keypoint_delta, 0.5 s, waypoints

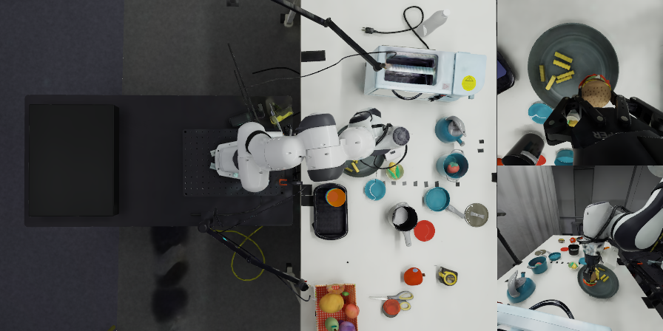R 587 1912 134, -1 100 1, 42 -1 91, 64. Camera 1992, 2 100 1, 100 -2 0

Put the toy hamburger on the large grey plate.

R493524504516499534482500461
